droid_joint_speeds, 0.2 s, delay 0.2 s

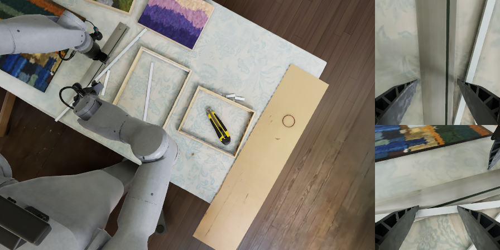R joints -21 -101 -31 -76 95 14 -27, 297 299 19, 27 61 -74, 93 -37 3, 59. L joints -11 -54 66 -73 -141 39 7, 435 316 13, 0 -1 -100, -6 -100 1, 64. Camera 323 -180 960, 5 2 -100, 48 -87 0

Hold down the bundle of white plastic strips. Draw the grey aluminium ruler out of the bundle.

[-0.04, 0.03, 0.04, -0.01, -0.06, 0.05, 0.00, 0.27, 0.01, 0.00, 0.00, 0.02, 0.03, 0.03, -0.04, 0.84]
